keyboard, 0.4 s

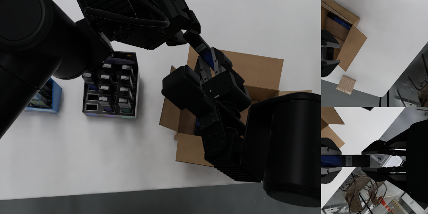R 96 548 222, -5 48 88, 74 -58 35, 22. L 48 511 262, 52 82 22, 74 -57 36, 23. Camera 803, 0 97 24, 100 0 0

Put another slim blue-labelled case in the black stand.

R> a1 z17 L> f1 x12
